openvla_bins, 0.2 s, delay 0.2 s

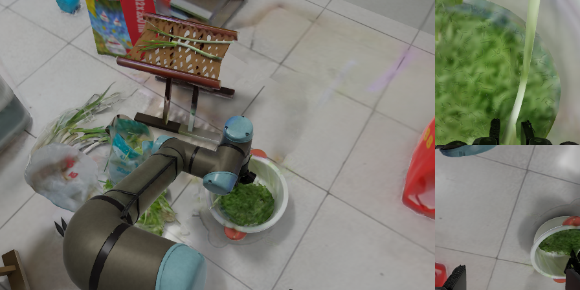R 175 286 655, 18 3 98, -94 -29 18, 87. L 54 114 1174, 0 49 87, -88 -41 23, 21. Camera 1139, 0 -49 -87

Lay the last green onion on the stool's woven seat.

128 128 128 128 128 128 255 128 128 128 128 128 128 29
